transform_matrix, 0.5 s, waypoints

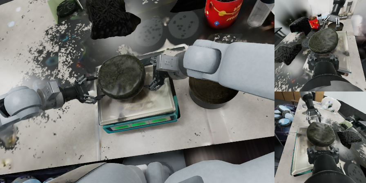R 399 -144 227, 33 62 -71, 94 -25 22, 82. L 401 43 224, 32 -59 -74, -94 -25 -21, 79. Camera 105 -226 867, 34 18 -92, -16 -96 -24
right matrix: 0.036 0.944 0.329 0.399 0.743 -0.245 0.622 -0.144 0.668 0.222 -0.710 0.227; gripper: 0.082
left matrix: 0.062 -0.945 0.321 0.401 -0.770 -0.250 -0.587 0.043 0.635 -0.211 -0.743 0.224; gripper: 0.079

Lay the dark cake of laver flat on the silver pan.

right matrix: 0.020 0.954 0.300 0.339 0.714 -0.223 0.664 -0.146 0.700 0.201 -0.685 0.221; gripper: 0.079
left matrix: 0.031 -0.953 0.301 0.343 -0.751 -0.220 -0.622 0.007 0.659 -0.207 -0.723 0.222; gripper: 0.077
